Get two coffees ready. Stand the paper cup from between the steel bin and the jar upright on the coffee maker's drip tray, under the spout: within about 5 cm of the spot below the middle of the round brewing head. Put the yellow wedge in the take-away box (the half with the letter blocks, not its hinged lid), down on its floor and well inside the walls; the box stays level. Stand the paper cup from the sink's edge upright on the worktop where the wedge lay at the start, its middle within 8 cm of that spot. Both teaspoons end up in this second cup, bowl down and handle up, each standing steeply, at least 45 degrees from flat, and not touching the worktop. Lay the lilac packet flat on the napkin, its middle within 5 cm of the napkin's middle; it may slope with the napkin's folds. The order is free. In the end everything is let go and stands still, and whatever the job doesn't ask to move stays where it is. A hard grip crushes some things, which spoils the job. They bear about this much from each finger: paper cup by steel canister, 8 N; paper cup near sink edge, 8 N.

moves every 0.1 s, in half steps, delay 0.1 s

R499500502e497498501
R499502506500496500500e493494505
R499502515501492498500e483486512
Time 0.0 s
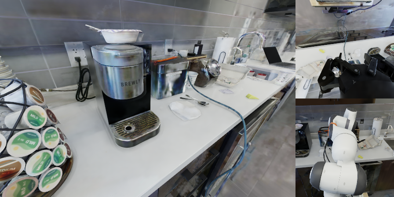C528 R641505348469594511416478451088e703454229

R498504526501488498500e470476519
R497506541503484499500e457466528
R497506555503480499500e443458538
R498508566503476499500e430450550
R499514578503472499500e421446563
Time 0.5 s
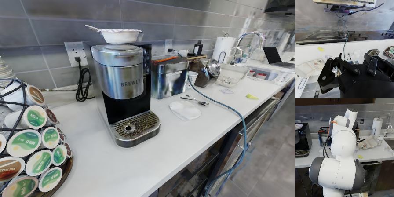C528 R641507353468594509421479443088e698450233

R498520589504468500500e416444577
R502526598504466500500e415446589
R505534606504464500500e415448602
R508542612505462503500e417454615
R512552618507460504500e422460627
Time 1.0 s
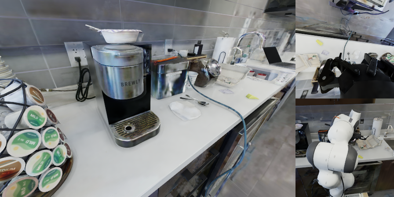C528 R641513368467594505435481427088e686442246

R516560623508460506500e430470635
R520570624507460508500e438478644
R526576625509460509500e447488648
R532584624511460510500e457498651
R537590622513460513500e468508652
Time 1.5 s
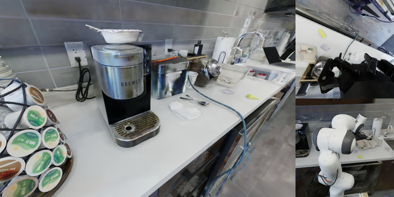C528 R646528387463593500455482412088e676438269

R540596616515462514500e480518649
R544598612515464514500e492526644
R545600606517468515500e502534638
R546598600517470515500e510540631
R546596591519472516500e515544620
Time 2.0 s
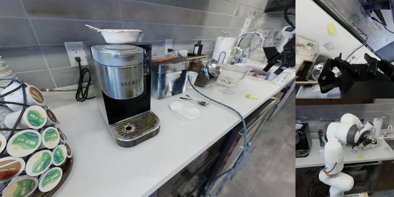C528 R655548404456590499476487404088e674441292

R546590582519476516500e522546607
R543584574519478516500e525546596
R539576565518482514500e527544583
R534564557516484513500e527542570
R527552549515486510500e523536556
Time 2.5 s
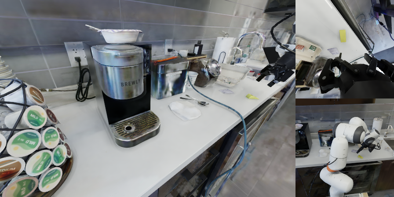C528 R664566413449586499489493401088e677448309

R519536543513490509500e519530543
R511520535512494508500e515520528
R504506527511496505500e510512516
R500496522509498505500
R497490519507498504500
